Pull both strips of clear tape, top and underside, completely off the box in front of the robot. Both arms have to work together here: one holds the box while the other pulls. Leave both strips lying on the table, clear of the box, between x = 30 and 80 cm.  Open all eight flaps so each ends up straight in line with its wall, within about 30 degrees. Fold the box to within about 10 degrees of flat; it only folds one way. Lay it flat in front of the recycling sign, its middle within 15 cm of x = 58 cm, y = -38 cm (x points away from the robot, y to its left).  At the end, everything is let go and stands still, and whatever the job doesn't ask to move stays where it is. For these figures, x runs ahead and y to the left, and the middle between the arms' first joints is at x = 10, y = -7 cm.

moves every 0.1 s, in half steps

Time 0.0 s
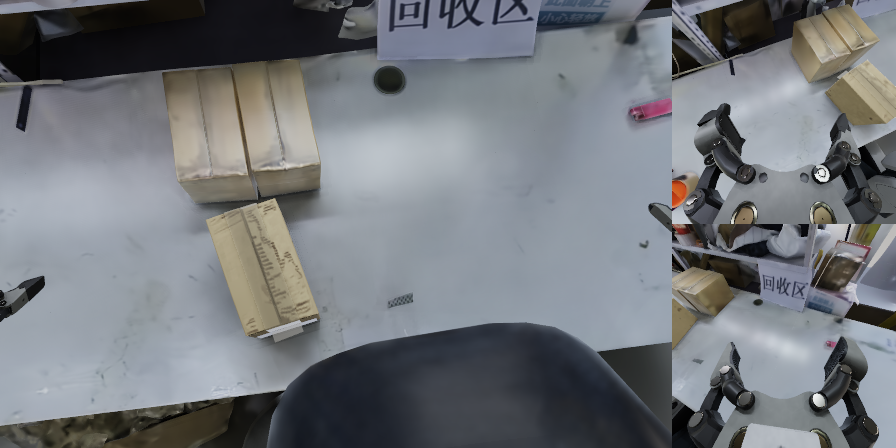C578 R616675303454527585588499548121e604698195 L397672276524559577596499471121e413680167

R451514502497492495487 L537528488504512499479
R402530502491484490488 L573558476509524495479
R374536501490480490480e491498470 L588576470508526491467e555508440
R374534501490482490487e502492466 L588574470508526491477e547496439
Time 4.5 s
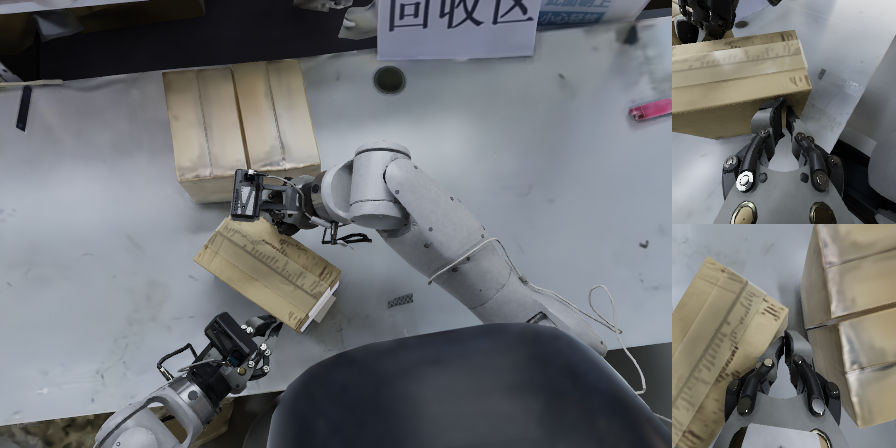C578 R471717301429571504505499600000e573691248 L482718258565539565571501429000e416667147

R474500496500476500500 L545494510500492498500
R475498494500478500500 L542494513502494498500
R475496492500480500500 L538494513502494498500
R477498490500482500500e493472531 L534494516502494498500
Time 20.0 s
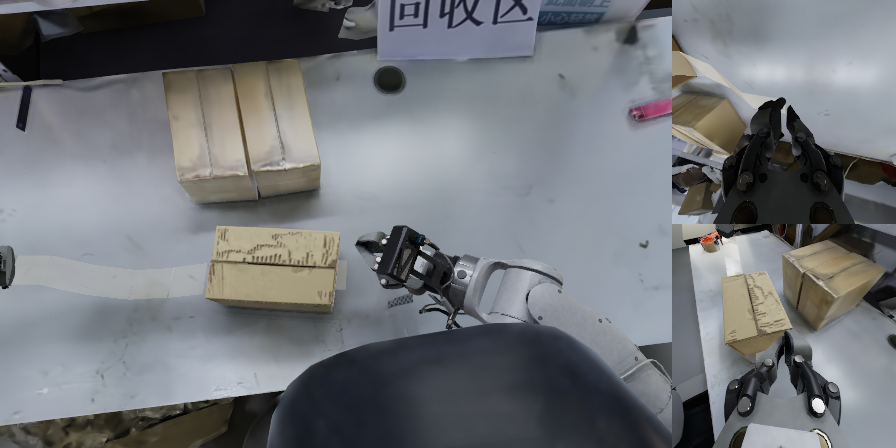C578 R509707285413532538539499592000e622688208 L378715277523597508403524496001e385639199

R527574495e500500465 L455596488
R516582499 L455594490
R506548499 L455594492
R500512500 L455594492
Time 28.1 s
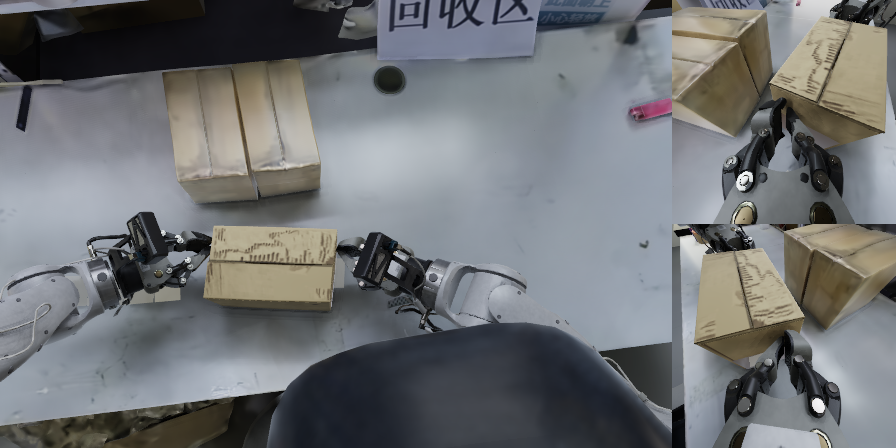C578 R501719286413531538540499592000e613694207 L455719289586532540542502409000e389636218

R495502495 L508496499
R495502495 L508496499
R495500493 L508496499
R495500493 L506498499
R495500493 L506498499
R495500493 L506498499
R495500493 L506498499
R495500493 L506498499
R495500493 L506498499
R495500493 L506498499
R495500493 L506498499
R495498493 L506496499
R495496493 L506494499
R493486493 L507484497
R493478493 L507474497
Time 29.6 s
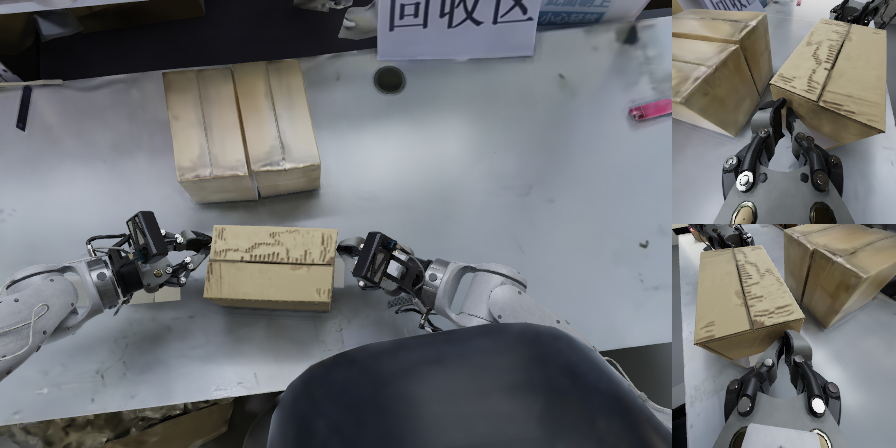C578 R501718286413532538540499592000e614694207 L455717289586532540542502409000e389635217

R501472494506498499500 L512472500506504501500
R507472493513498498500 L520474501511508504500
R512476490515496496500 L524478502515510505500
R512480488515496494500 L526478502517512505500
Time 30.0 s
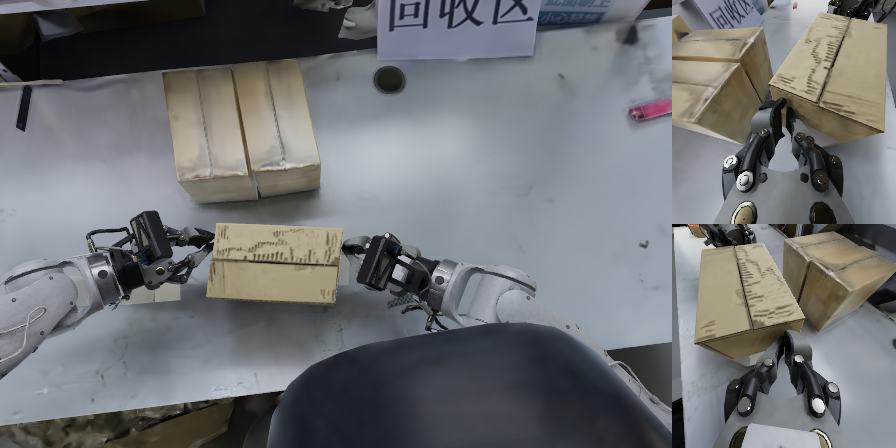C578 R504714286414532540539490591000e617692207 L457714289586532539537511408000e388633216

R516480489519496493500 L528478501519514507500
R518480489520496491500 L532478501521514508500
R518480487520496491500 L534478502521514508500
R518480487522496492500 L534480502521514508500
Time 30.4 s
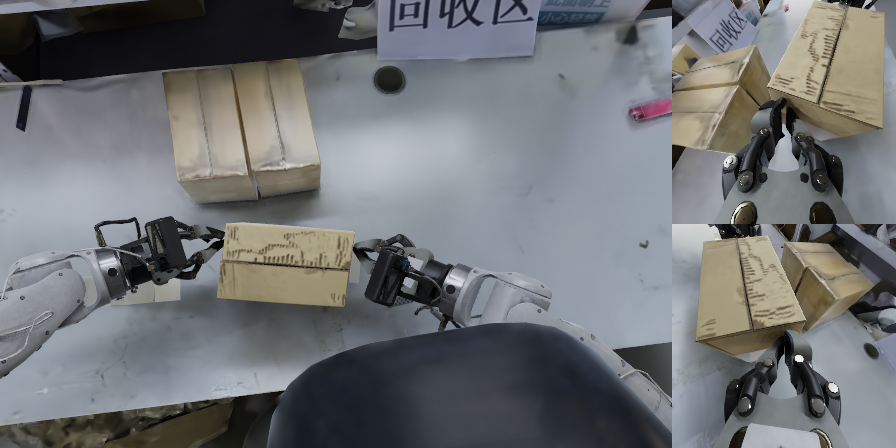C578 R508711285416532544536473589000e622688206 L462710290587533536528528408000e388632216

R510486488513496496500 L524484502514510502500
R510486488513496494500 L524488500514512502500
R516482489520494491500 L530486501521516506500
R510484490513496494500 L524488500515512505500e502506502
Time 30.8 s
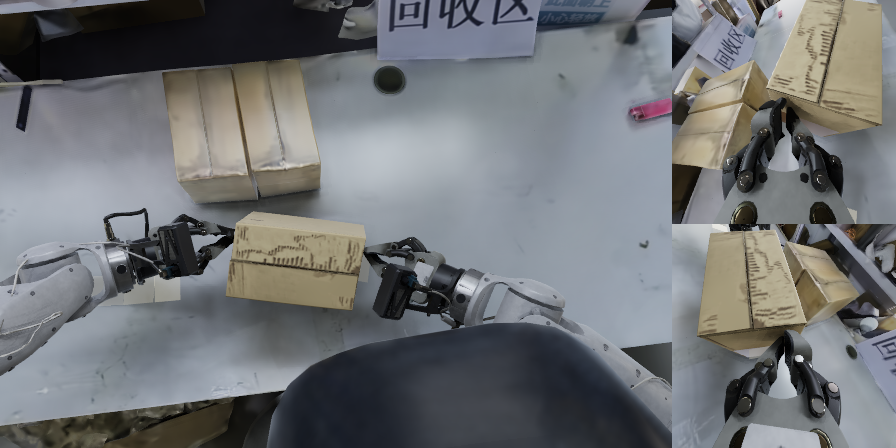C578 R512709284417532546533461586000e626684205 L466708291589532534519540410000e389632218

R512486490515496494500 L527488498515512505500e500508500
R516484489522496492500 L531488497521514506500
R512488488515496492500 L529490499515512505500
R513492486514496492500 L529492499517514505500
